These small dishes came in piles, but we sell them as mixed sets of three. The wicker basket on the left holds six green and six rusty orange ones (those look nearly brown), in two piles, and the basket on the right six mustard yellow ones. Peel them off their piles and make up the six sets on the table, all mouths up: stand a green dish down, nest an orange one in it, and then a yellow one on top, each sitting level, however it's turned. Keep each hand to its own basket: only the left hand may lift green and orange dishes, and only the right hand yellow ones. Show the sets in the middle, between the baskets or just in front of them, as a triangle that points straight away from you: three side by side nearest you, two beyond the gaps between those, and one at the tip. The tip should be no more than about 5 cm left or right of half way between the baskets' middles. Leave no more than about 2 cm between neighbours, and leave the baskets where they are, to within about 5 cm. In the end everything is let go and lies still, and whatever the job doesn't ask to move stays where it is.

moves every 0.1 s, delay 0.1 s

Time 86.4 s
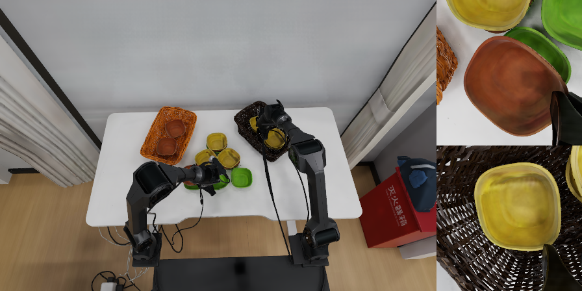C561 R549768420488596527508528404026 L480771355476594526561535429004

R501512504500506499500 L502513500502501503496
R502524508500513498500 L504527500503502506496
R501525507500511498500 L504529501503502504496
R499521506500506499500 L503523501
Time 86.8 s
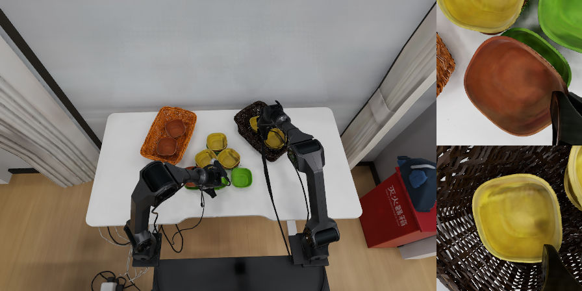C561 R551772421492596526500527404026 L481776354472592528558539428004

R495510504 L502512502
R494503504 L502507501
R494500503502499501495 L501503501
R494500503502499501495 L501502500
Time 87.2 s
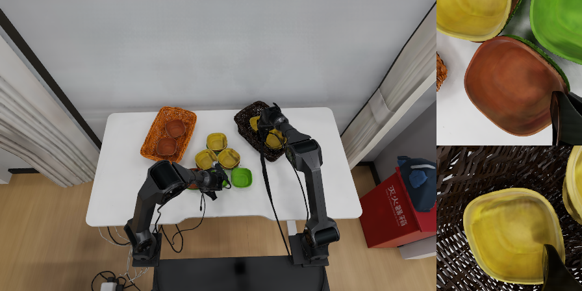C561 R551776421494596526497525403025 L481780355472591529557540429004

R494500503502499501487 L501500500500500500514
R495500502502499501489 L501499500500500500513
R496501501501499500484 L501491500500500500509
R498501500500500500489 L500484500
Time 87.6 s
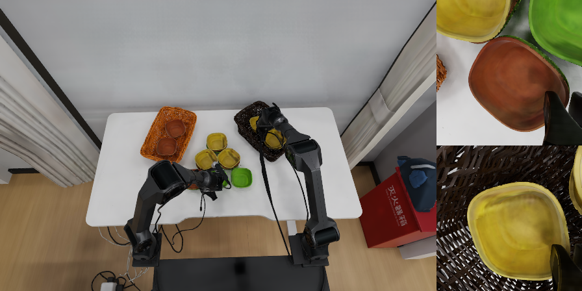C561 R550776422493596528497528404007 L481780355472591529557540429015

L496472504499501500500
R501501498 L493463508499503499500
R500483498 L487461517498504498500
R500465498499499500498 L481462525498504498500
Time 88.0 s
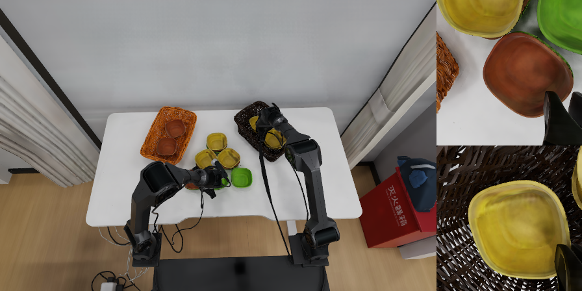C561 R550775423493596528497528404003 L480773356473592530555540426015

R494443493500495500498 L477467531498505498500
R488426489502491500498 L475470534498506498500
R475428477503487500498 L475475537497507498500
R464437466503484500498 L475478538497507497500
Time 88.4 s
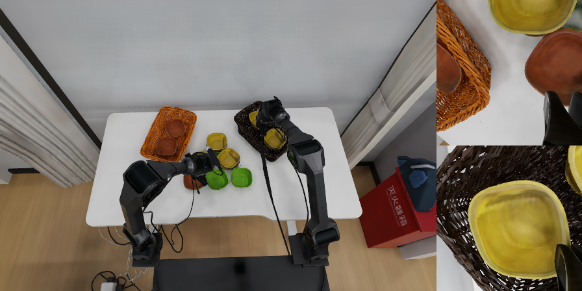C561 R548760421492596528503529404003 L473763365476593529551537422015

R454457454502482500498 L476482540497508497500
R450474446501482500498 L477485542498508497500
R448489443501481500498 L479488544498509496505
R447496445503480500498 L480493544498509496505
